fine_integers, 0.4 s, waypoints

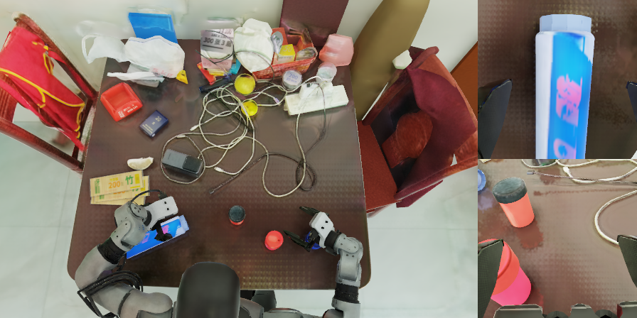R 268 -195 109, 47 80 -36, 83 -55 -13, 81. L 237 184 91, 3 -36 -93, -87 -47 15, 80. Camera 76 -40 1108, 35 2 -94, 6 -100 0
26799,-19514,10886,-19635,-9421,-12364,8120,23652,18417,9065,24425,-14217,3050,8025

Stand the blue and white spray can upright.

26799,-19518,10871,-19643,-9430,-12359,8180,22941,19481,7183,24357,-14353,3229,8180
